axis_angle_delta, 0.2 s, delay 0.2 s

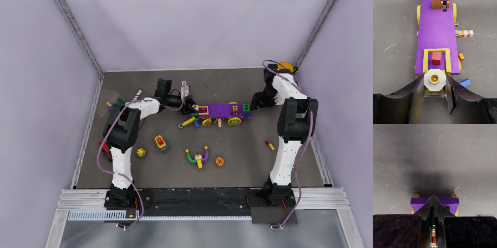R 415 -285 69, 2 4 -100, -100 -2 -2, 0. L 411 1 93, 2 -96 -29, -100 -1 -3, 30. Camera -162 12 954, 49 4 -87, 0 -100 -4

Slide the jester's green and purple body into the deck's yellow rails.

right position: 0.0 -0.2 -0.1; rotation: -0.91 0.04 0.42 0.6
left position: -0.4 0.8 0.2; rotation: 0.07 0.99 0.14 2.0; gripper: 0.0
